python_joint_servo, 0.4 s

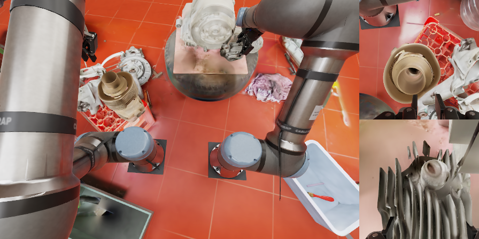R joints -96 -130 -85 -62 117 -107, 657 -268 15, -6 46 -88, 99 14 1, 82. L joints 96 -122 108 -75 -90 -170, 239 335 357, 0 0 -100, 9 100 0, 26. Camera -144 -6 737, 41 6 -91, 7 -100 -4
right.servo_j([-1.682, -2.269, -1.487, -1.083, 2.038, -1.867])
right.gripper.move(0.082)
left.servo_j([1.670, -2.132, 1.877, -1.316, -1.576, -2.963])
left.gripper.move(0.026)

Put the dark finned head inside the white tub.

right.servo_j([-1.688, -2.247, -1.517, -1.085, 2.036, -1.874])
right.gripper.move(0.042)
